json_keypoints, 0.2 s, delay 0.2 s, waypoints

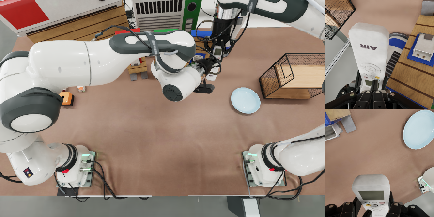R 432 -230 330, -46 -5 -89, -39 -88 25, 48. L 418 -205 347, 71 -56 -42, 36 81 -47, 0. Camera -53 22 929, 36 1 -93, 0 -100 -1
{"right": {"points": [487.0, -224.1, 436.7, 445.3, -199.9, 321.7, 418.6, -259.9, 338.8]}, "left": {"points": [332.3, -137.8, 396.8, 421.6, -197.2, 342.0, 414.3, -213.4, 351.4]}}

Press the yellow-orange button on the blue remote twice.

{"right": {"points": [487.3, -223.5, 436.6, 437.6, -217.3, 326.6, 426.4, -242.5, 333.9]}, "left": {"points": [333.5, -137.8, 395.9, 423.3, -197.8, 342.5, 415.8, -213.9, 351.8]}}
